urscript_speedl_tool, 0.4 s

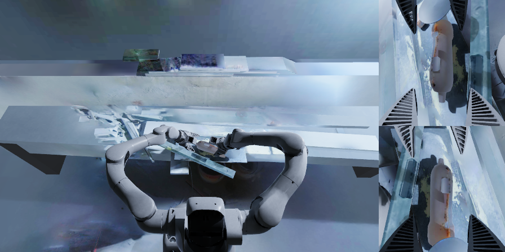R 163 1302 680, -14 92 37, 33 -31 89, 101. L 16 1310 722, 48 85 24, -32 42 -85, 101. Camera 1451, -2 83 55, 100 2 0

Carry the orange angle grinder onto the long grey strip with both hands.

speedl(in_tool([0.000, 0.001, 0.082, 0.00, 0.00, 0.00]), a=5) # right
rq_move(37) # right
speedl(in_tool([0.001, -0.004, 0.082, 0.01, 0.01, 0.00]), a=5) # left
rq_move(56) # left
